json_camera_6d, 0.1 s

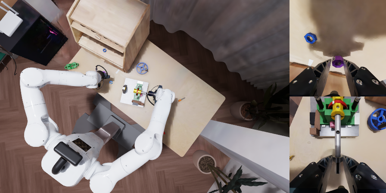R 85 -7 1183, -17 1 98, 22 -97 5, 26. L -331 -184 1262, 5 -29 96, -99 -10 2, 32. Camera 1280, 0 -5 -100
{"right": {"position": [0.085, -0.007, 1.183], "rotation": [-0.959, -0.229, -0.166, 0.223, -0.973, 0.050], "gripper": 0.026}, "left": {"position": [-0.331, -0.184, 1.262], "rotation": [-0.094, 0.951, 0.295, -0.994, -0.105, 0.020], "gripper": 0.032}}

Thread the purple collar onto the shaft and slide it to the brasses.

{"right": {"position": [0.085, -0.006, 1.183], "rotation": [-0.960, -0.229, -0.164, 0.223, -0.973, 0.050], "gripper": 0.000}, "left": {"position": [-0.332, -0.183, 1.264], "rotation": [-0.101, 0.948, 0.302, -0.994, -0.108, 0.009], "gripper": 0.000}}
